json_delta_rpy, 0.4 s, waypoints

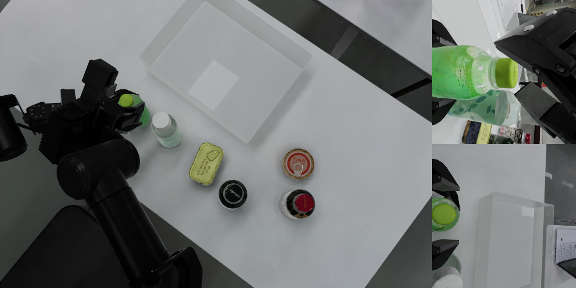R 494 102 170, 64 5 -77, 7 -100 0, 67. L 495 99 67, 68 -69 -26, -71 -70 0, 61. Camera 409 -205 1027, 14 11 -98, 61 -80 0

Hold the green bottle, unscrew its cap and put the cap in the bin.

{"right": {"position": {"x": -0.2, "y": 1.0, "z": -0.1}, "rotation": {"roll": 0.1, "pitch": 0.0, "yaw": 0.3}, "grip": 0.12}, "left": {"rotation": {"roll": 0.1, "pitch": 0.1, "yaw": -0.1}, "grip": 0.19}}
